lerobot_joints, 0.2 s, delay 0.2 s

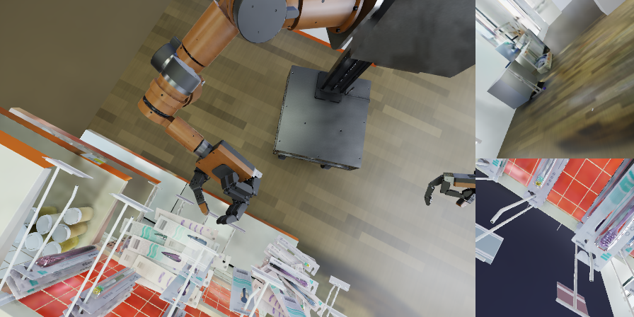R joints 120 -43 -57 -100 -85 -95 34, 704 -480 1004, 96 -18 20, -15 -98 -14, 37, tips -96 -77 145, -96 -114 150, -71 -131 147, -37 -90 44, -19 -109 35. L joints -64 -79 -145 114 -88 -113 -24, 468 447 663, 81 28 -52, 25 -96 -13, 85, tips -94 67 155, -128 156 153, -104 176 151, -37 91 42, -19 109 35. Torso joints 517. Base. Head -29 29. Camera 645 -430 1605, -18 -4 -98, -22 98 0
{"right_j1.pos": 120.2, "right_j2.pos": -42.6, "right_j3.pos": -57.5, "right_j4.pos": -100.4, "right_j5.pos": -85.3, "right_j6.pos": -95.0, "right_j7.pos": 34.1, "right_grip.pos": 25, "right_thumb_x.pos": -96.2, "right_thumb_y.pos": -77.4, "right_thumb_z.pos": 145.5, "right_index_x.pos": -95.6, "right_index_y.pos": -114.5, "right_index_z.pos": 150.1, "right_middle_x.pos": -71.5, "right_middle_y.pos": -131.3, "right_middle_z.pos": 147.4, "right_ring_x.pos": -36.7, "right_ring_y.pos": -90.2, "right_ring_z.pos": 44.1, "right_little_x.pos": -18.7, "right_little_y.pos": -108.9, "right_little_z.pos": 35.0, "left_j1.pos": -63.6, "left_j2.pos": -79.3, "left_j3.pos": -144.8, "left_j4.pos": 114.4, "left_j5.pos": -87.8, "left_j6.pos": -113.3, "left_j7.pos": -23.9, "left_grip.pos": 56, "left_thumb_x.pos": -94.5, "left_thumb_y.pos": 67.2, "left_thumb_z.pos": 154.7, "left_index_x.pos": -128.2, "left_index_y.pos": 155.6, "left_index_z.pos": 153.1, "left_middle_x.pos": -104.0, "left_middle_y.pos": 175.8, "left_middle_z.pos": 151.2, "left_ring_x.pos": -37.0, "left_ring_y.pos": 90.5, "left_ring_z.pos": 42.0, "left_little_x.pos": -18.5, "left_little_y.pos": 109.1, "left_little_z.pos": 34.7, "t1.pos": 517.4, "forward.pos": 0.0, "left.pos": 0.0, "turn_left.pos": 0.0, "pan.pos": -28.6, "tilt.pos": 28.6}

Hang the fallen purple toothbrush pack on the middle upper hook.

{"right_j1.pos": 119.0, "right_j2.pos": -42.9, "right_j3.pos": -56.6, "right_j4.pos": -101.5, "right_j5.pos": -85.2, "right_j6.pos": -94.9, "right_j7.pos": 34.3, "right_grip.pos": 24, "right_thumb_x.pos": -96.5, "right_thumb_y.pos": -77.5, "right_thumb_z.pos": 145.5, "right_index_x.pos": -95.7, "right_index_y.pos": -114.6, "right_index_z.pos": 150.1, "right_middle_x.pos": -71.6, "right_middle_y.pos": -131.4, "right_middle_z.pos": 147.4, "right_ring_x.pos": -37.2, "right_ring_y.pos": -90.5, "right_ring_z.pos": 43.4, "right_little_x.pos": -19.1, "right_little_y.pos": -109.1, "right_little_z.pos": 34.4, "left_j1.pos": -63.6, "left_j2.pos": -79.3, "left_j3.pos": -144.8, "left_j4.pos": 114.4, "left_j5.pos": -87.8, "left_j6.pos": -113.3, "left_j7.pos": -23.9, "left_grip.pos": 56, "left_thumb_x.pos": -94.4, "left_thumb_y.pos": 67.3, "left_thumb_z.pos": 154.6, "left_index_x.pos": -128.2, "left_index_y.pos": 155.6, "left_index_z.pos": 152.9, "left_middle_x.pos": -104.2, "left_middle_y.pos": 176.0, "left_middle_z.pos": 151.1, "left_ring_x.pos": -37.0, "left_ring_y.pos": 90.5, "left_ring_z.pos": 42.0, "left_little_x.pos": -18.4, "left_little_y.pos": 109.2, "left_little_z.pos": 35.4, "t1.pos": 517.4, "forward.pos": 0.0, "left.pos": 0.0, "turn_left.pos": 0.0, "pan.pos": -28.5, "tilt.pos": 28.6}
